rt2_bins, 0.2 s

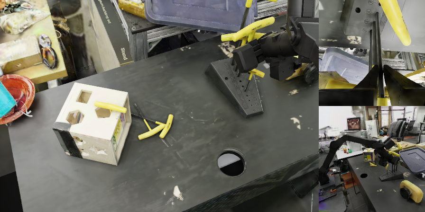R 541 -212 157, 67 7 -74, -11 99 0, 5. Camera 95 264 783, 51 -24 -83, -42 -91 0

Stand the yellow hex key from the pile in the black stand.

0 127 128 125 128 128 128 255
